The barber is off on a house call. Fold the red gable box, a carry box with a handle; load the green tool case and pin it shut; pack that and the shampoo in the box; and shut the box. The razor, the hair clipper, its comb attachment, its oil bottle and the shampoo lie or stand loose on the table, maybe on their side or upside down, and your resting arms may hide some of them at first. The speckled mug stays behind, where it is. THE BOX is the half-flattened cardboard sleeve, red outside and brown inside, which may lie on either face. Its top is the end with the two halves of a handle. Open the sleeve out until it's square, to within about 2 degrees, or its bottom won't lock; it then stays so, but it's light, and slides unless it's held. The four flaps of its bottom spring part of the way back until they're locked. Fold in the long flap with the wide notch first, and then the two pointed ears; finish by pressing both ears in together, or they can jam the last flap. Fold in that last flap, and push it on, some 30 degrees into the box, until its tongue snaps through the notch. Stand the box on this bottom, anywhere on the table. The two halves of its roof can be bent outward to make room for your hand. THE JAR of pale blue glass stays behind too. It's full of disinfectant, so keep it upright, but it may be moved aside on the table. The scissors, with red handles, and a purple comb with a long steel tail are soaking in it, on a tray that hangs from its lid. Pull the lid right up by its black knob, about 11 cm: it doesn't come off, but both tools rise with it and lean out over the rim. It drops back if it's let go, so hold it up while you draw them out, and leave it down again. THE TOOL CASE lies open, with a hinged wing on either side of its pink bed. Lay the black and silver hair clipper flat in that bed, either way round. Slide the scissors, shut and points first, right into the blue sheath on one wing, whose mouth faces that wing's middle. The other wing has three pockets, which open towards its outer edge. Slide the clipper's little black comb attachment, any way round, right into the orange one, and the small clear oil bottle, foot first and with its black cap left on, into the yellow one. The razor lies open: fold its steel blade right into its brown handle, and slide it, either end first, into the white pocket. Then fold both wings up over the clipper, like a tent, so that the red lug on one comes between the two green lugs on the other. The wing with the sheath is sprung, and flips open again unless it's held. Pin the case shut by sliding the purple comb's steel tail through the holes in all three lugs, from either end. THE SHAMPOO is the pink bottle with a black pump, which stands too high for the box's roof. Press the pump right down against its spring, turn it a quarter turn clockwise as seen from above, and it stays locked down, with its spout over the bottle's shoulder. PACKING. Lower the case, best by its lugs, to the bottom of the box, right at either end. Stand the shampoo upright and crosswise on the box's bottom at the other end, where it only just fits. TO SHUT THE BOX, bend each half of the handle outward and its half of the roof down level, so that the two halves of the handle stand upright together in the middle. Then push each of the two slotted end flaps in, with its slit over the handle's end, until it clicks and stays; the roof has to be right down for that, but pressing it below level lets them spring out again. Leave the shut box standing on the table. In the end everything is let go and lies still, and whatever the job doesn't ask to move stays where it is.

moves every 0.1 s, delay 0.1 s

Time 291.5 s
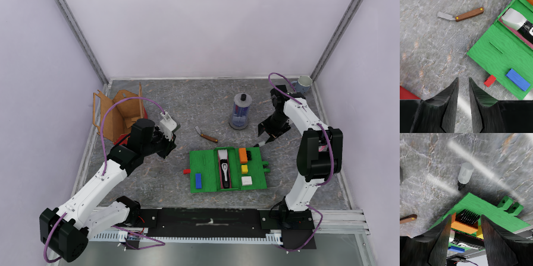C560 R565721365497600503556504417040 L472698349558558557570500429013

R501505504496516497500
R501506504496515496500
R502506504495514496500
R502505501496510497500
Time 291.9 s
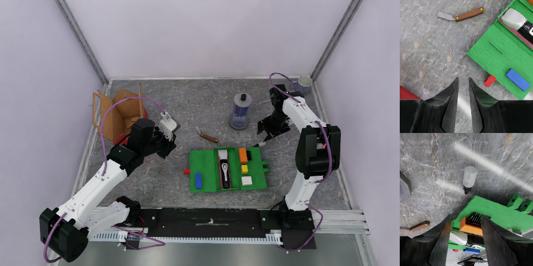C560 R564722368498600502544503410040 L472698349558558557570500429013

R502503498496507497500
R502502495497504497500
R503501495497502497500
R503501495497501497500
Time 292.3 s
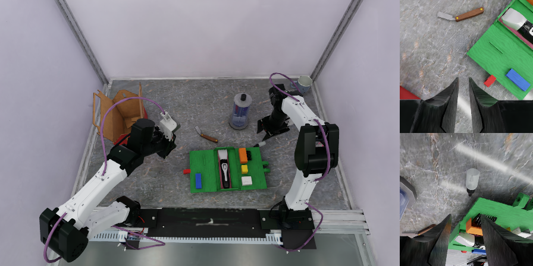C560 R564722369498600501539502408040 L472698349558558557570500429013

R503501495497501497500
R502501495498500498500
R502501496
R501501497
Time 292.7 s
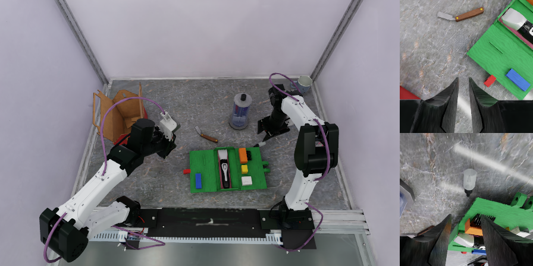C560 R565723368500600499539499408040 L472698349558558557570500429013

R501501498
hold
hold
R505509499501501495500
R511518500503501491500
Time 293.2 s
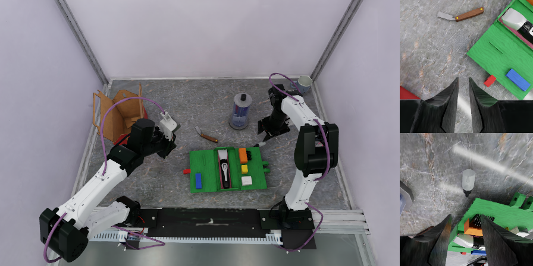C560 R565723368501600499539499408040 L472698349558558557570500429013

R508527499503501491500
R503530500504501494500
R498526505505501497500
R497519507505501499500
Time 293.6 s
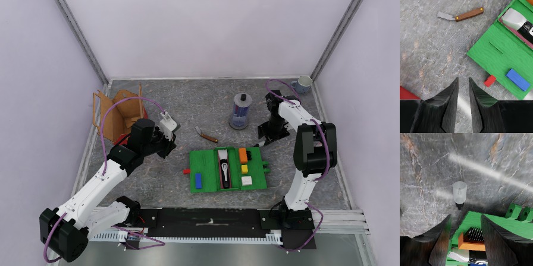C560 R566730365508600498539495408040 L472698349558558557570500429013

R497517508504501499500
R498516506503501499500
R498517503
R498514502
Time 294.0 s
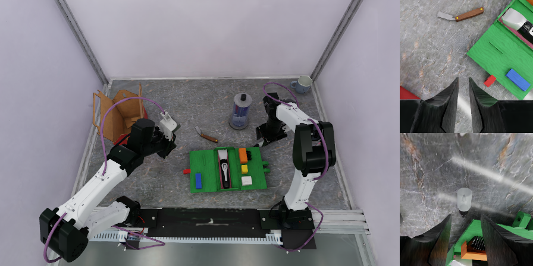C560 R566734366509600500538497408040 L472698349558558557570500429013

R498513502
R498512502
R498514501
R498515500
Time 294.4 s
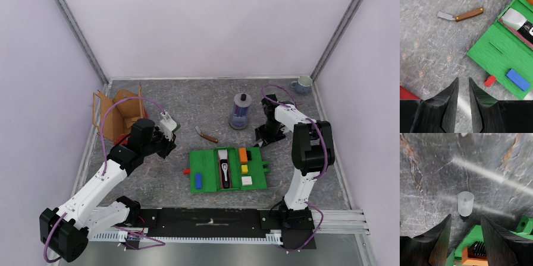C560 R565736366509600501538497408040 L472698349558558557570500429013

R499512501
R499509501
R500506502
R500505501
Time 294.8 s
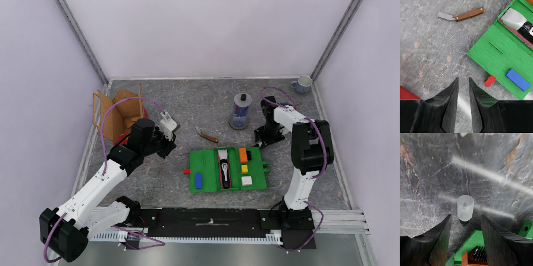C560 R565738366509600501538497408040 L472698349558558557570500429013

R500505501
R500505500
R500504500
R500503500501500500478
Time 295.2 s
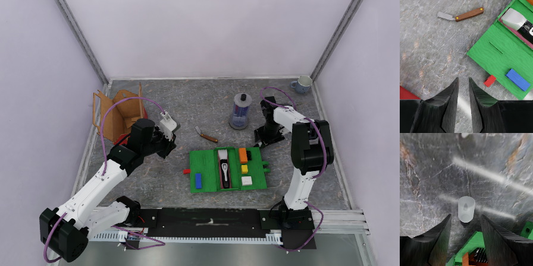C560 R565739366509600501538498408040 L472698349558558557570500429013

R500502501500500500478
R500501501500500500484
hold
hold
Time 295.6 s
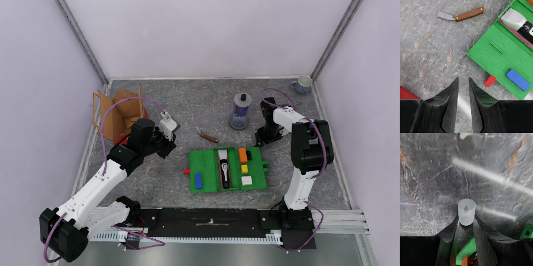C560 R565740366509600501538498407018 L472698349558558557570500429013

R499498501
R499498501
R499498501501500501482
R499498501501500501482
R499498501501500501486
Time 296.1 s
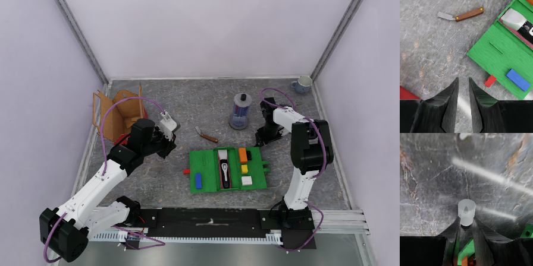C560 R565740366509600501538498407014 L472698349558558557570500429013

R500499501501500501486
R500498501501500501486
hold
hold
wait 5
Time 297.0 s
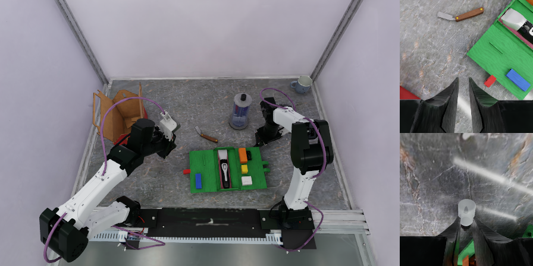C560 R565740366509600502538499407014 L472698349558558557570500429013

hold
hold
hold
hold
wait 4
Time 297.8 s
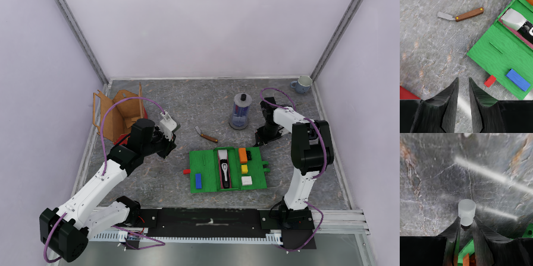C560 R564739367508600503538500407014 L472698349558558557570500429013

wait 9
R500487503504500500490
R500474506509500500490
R500461509513500501490
R500453512516500501490
R501457512515499501490
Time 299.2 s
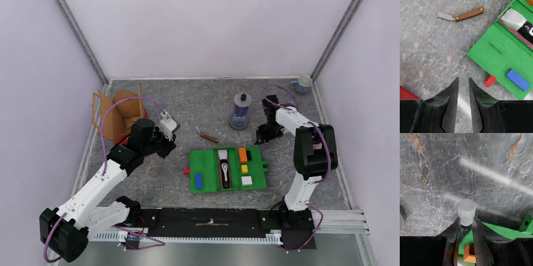C560 R564730368507599513538509408014 L472698349558558557570500429013

R502463509513496501490
R506477503509489500490
R509486497506482499490
R511494492503477498490
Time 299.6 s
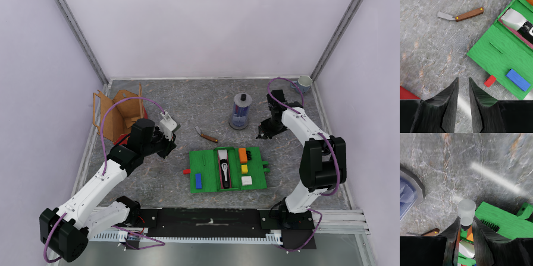C560 R565720368506597523545518412014 L472698349558558557570500429013

R511499489501473498490
R508500489501470498490
R506499489501469498490
R504499489501468498490
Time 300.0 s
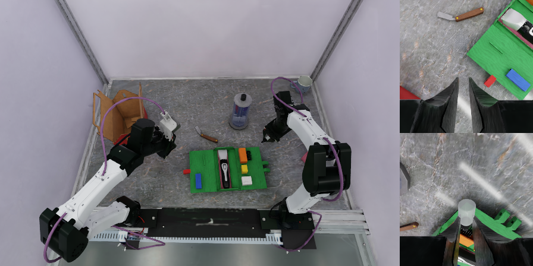C560 R569720363503597522565515426014 L472698349558558557570500429013

R504498489501468499490
R503499489500468499490
R502499488500469499490
R501499489500469499490
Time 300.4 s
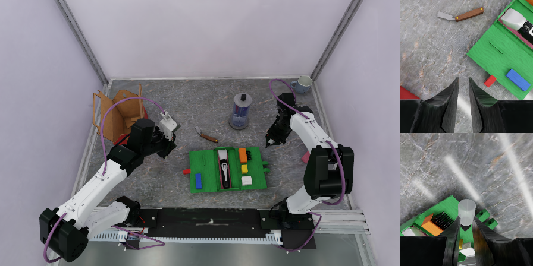C560 R571720359500598521584512447014 L472698349558558557570500429013

R499499489501468499490
R499499490501468499490
R498499490501468499490
R497500490501469499490
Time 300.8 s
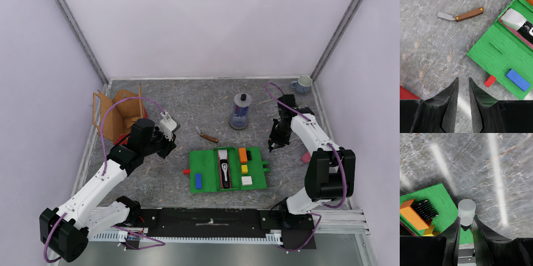C560 R572720354497598519596508473014 L472698349558558557570500429013

R496500490500469499490
R494500490500469499490
R492500491500468499490
R491500490500468499490
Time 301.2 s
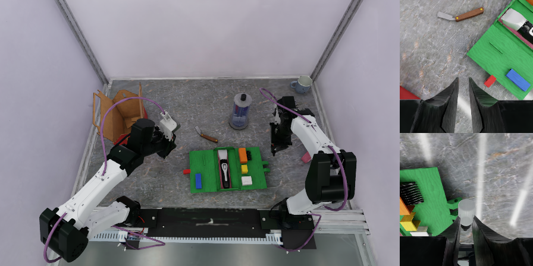C560 R573720350496599517600504500014 L472698349558558557570500429013

R491500490500468499490
R491500490500468500490
R491500491500468500490
R490500491500469500490
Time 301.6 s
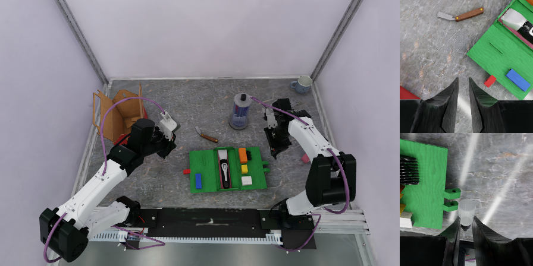C560 R572719346494599513596501529014 L472698349558558557570500429013

R489500491500469500490
R488500491500469500490
R488501491499469500490
R488501491499469499490
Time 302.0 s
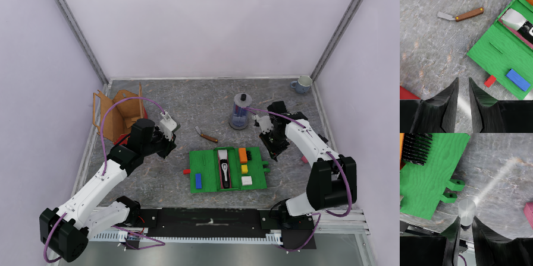C560 R570719343494599511583499555014 L472698349558558557570500429013

R487502491499469499490
R486501490499469499490
R487501491499470499490
R486500492499470499490
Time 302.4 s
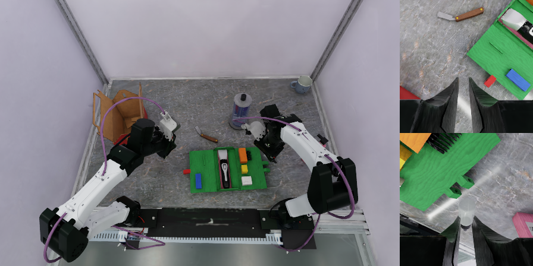C560 R566719339493600507563498577014 L472698349558558557570500429013

R486501492499471498490
R485502492499470498490
R484502492499471497490
R483501493499471497490
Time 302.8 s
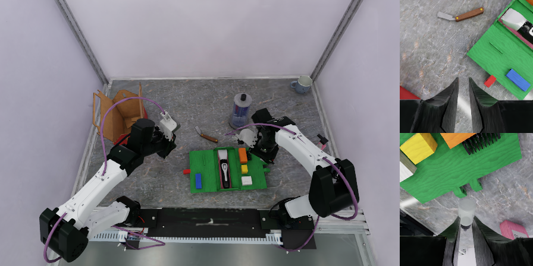C560 R562719337495600504538498592014 L472698349558558557570500429013

R482501493499471497490
R481502493498471497490
R480502494498472497490
R483508496498477498490
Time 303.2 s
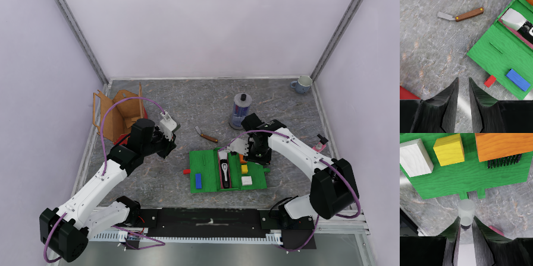C560 R557719334497600503510498599014 L472698349558558557570500429013

R486513498498483499490
R491519500498489499490
R493523501498493500490
R492525503499496500490
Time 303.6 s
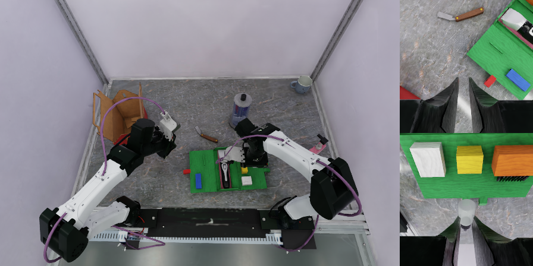C560 R556721332499600500496500600014 L472698349558558557570500429013

R492523505
R491521506
R491516506
R492514506
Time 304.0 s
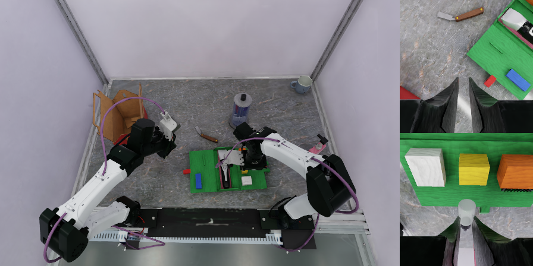C560 R556726332500600500495500600014 L472698349558558557570500429013

R492514505
R493516504
R493517503
R493516504
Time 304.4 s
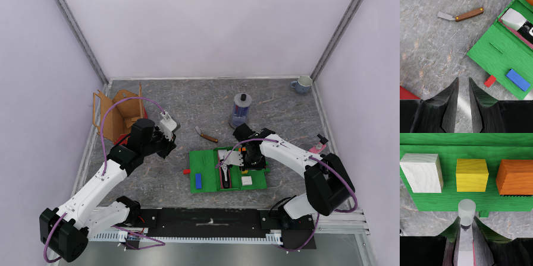C560 R555728332500600500495500600014 L472698349558558557570500429013

R493512504
R493509504
R493508504
R494507503
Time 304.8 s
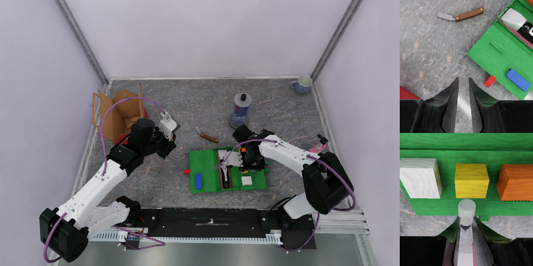C560 R555730333500600501495499600014 L472698349558558557570500429013

R494507503
R495506502
R495504501
R497502500
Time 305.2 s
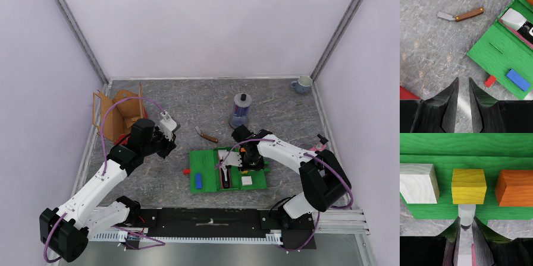C560 R554731333500600501494499600014 L472698349558558557570500429013

R498500499
hold
hold
hold
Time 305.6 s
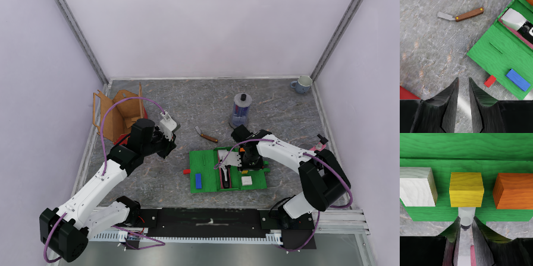C560 R554732334499600501494499600014 L472698349558558557570500429013

hold
hold
hold
R499501499
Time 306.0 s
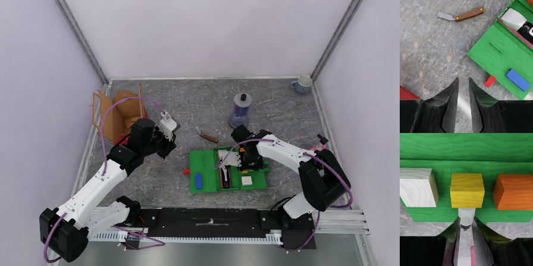C560 R553732333499600501494499600014 L472698349558558557570500429013

R498503499500499500490
R498503499
R498503500
R498502501
R498502502
R497502501
R494502501
R493501501
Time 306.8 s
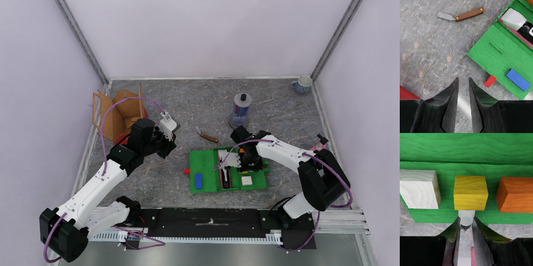C560 R553732333499600500492500600014 L472698349558558557570500429013

R492500501
R491499502
R491499503
R492499504
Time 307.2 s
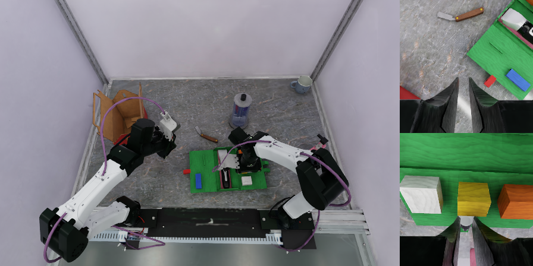C560 R552733332499600499491501600014 L472698349558558557570500429013

R493498505
R493498505
R493498505
R493498505
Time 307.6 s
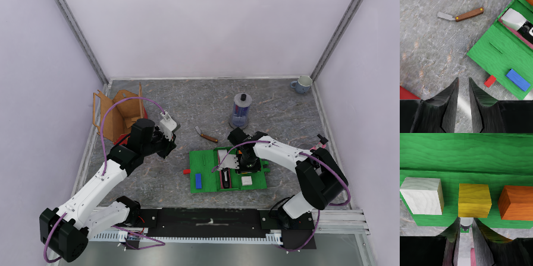C560 R552733332500600499491501600014 L472698349558558557570500429013

R493498504
R494498504
R494498504
R496498504
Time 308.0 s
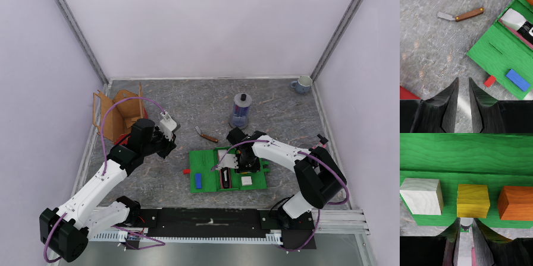C560 R551733332500600499493501600014 L472698349558558557570500429013

R497499503
R502499501
R502499500
R503499500
R502499500
R502499500
R502499500
R502499500
hold
R501499500500500500514
hold
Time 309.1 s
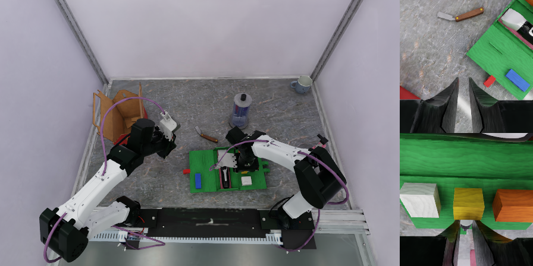C560 R549733333498600500493500600014 L472698349558558557570500429013

hold
R500499500501500500489
R500499500501500500488
R501499500501500500491
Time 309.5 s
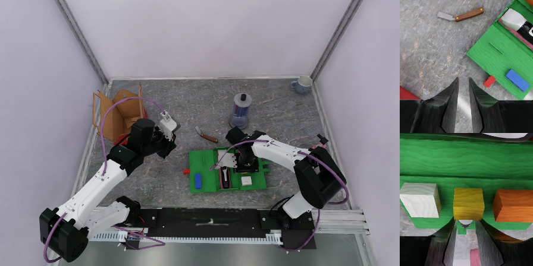C560 R549733333498600500493500600015 L472698349558558557570500429013

R501499501
hold
hold
R501500500500500500514
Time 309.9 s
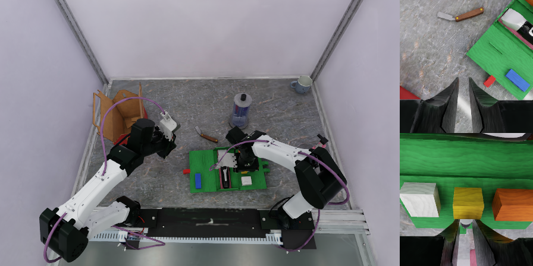C560 R549732333498600501493499600015 L472698349558558557570500429013

R501501500500500499514
R501501500500500499511
hold
hold
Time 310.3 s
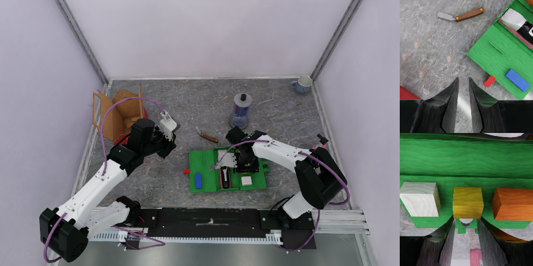C560 R549732333498600501493499600029 L472698349558558557570500429013

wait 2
R504501499
R508501499
R511501499
R513501499
R511501497
R508502496
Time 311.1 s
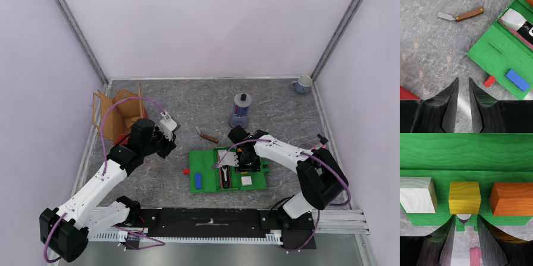C560 R551732334498600502494498600029 L472698349558558557570500429013

R505503496498499499491
R505503495498499499491
R505503495498499499493
R504503495
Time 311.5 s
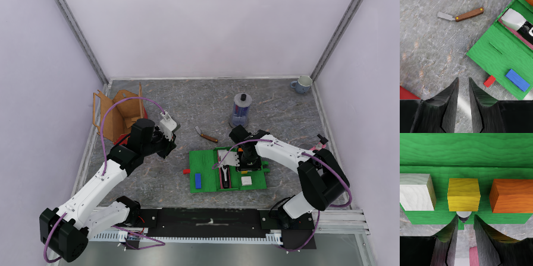C560 R552732334498600502493498600020 L472698349558558557570500429013

R504503496
R503502497
R502501498499500500490
R501500498499500500490
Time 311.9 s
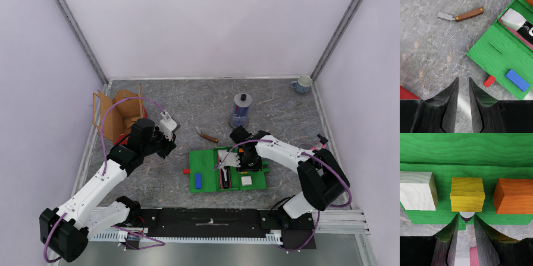C560 R553732333499600501493499600018 L472698349558558557570500429013

R500500499500500500493
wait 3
R496500499500500501506
R493499499
R492499499
R491499499
R488499499
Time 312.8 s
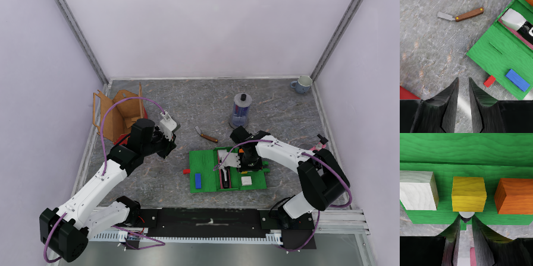C560 R553733333499600501492499600014 L472698349558558557570500429013

R488499500
R490499501
R491499502
R492500502500502501514
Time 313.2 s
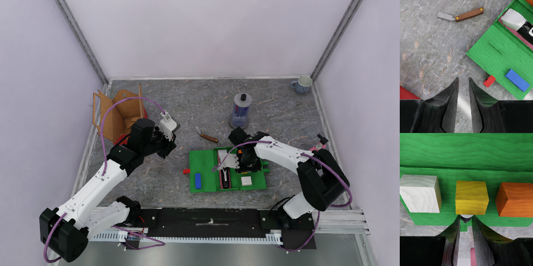C560 R552733332499600501492499600014 L472698349558558557570500429013

R492499503500501501507
R492499503500501501505
R492499503
R493499503
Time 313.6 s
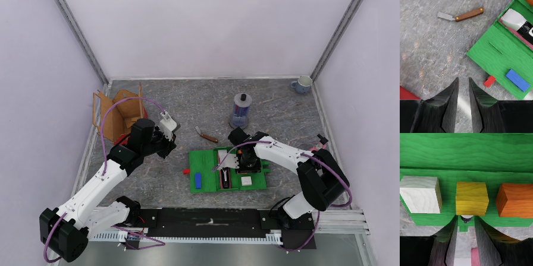C560 R551732332499600501492499600022 L472698349558558557570500429013

R495500502
R498500501
R499500501500500500510
R499500501500500500510
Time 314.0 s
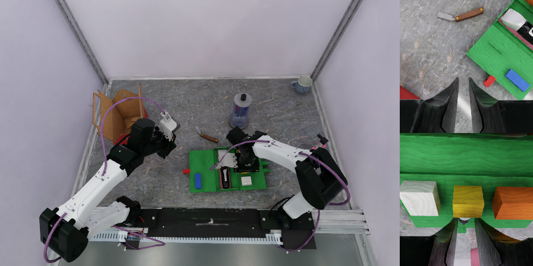C560 R550732333498600501493499600024 L472698349558558557570500429013

R499500501500500500507
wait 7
R500485503506500505500
R499470507512500509500
R497456512517501514500
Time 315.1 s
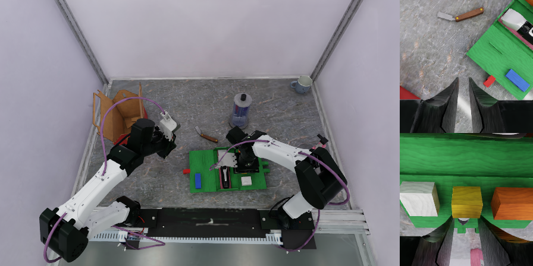C560 R549731334496600503493496600031 L472698349558558557570500429013

R496449514519502517500
R490458519512505516500
R483468526505508515500
R479478528500509513500
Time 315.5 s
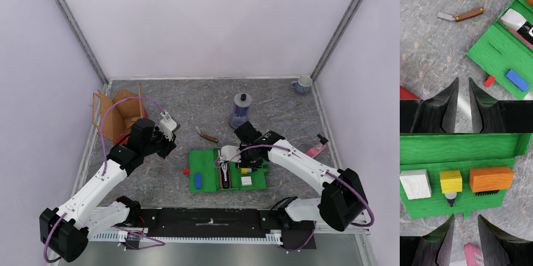C560 R546716339480596520499479598031 L472698349558558557570500429013

R475486530498511514507
R472491529497512516507
R474493527498511515506
R470494533499512517500
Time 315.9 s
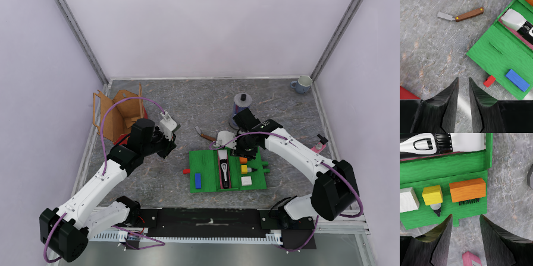C560 R539713347471594519511484598038 L472698349558558557570500429013

R468495536499513518500
R471496534500512517500
R469500537501513518506
R469502536501513518506
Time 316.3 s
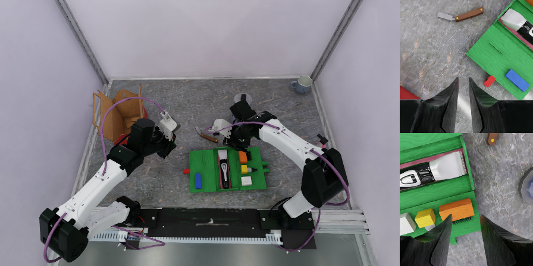C560 R532714354462591519523489597039 L472698349558558557570500429013

R469502537501513518500
R472503536502511517500
R476502531503510515500
R480500528504508513500
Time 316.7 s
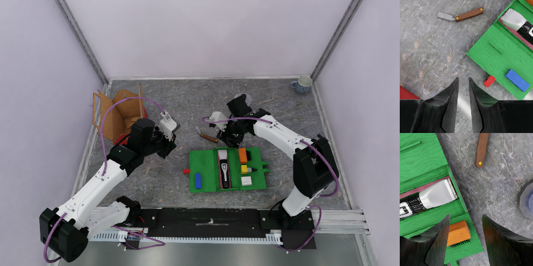C560 R525718361454586521534496594043 L472698349558558557570500429013

R482499525504507511500
R486499522504505510500
R488499521504505509500
R490498520504504508500
